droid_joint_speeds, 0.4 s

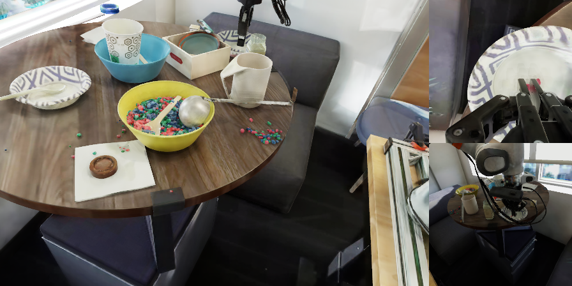R joints -16 27 -14 -103 10 131 -46, 570 -314 31, 0 0 -100, -17 98 0, 7. Camera 362 524 382, 21 -71 -67, -92 -37 10

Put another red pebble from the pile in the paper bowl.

[0.00, 0.00, 0.00, -0.01, 0.00, 0.01, 0.00, 0.74]
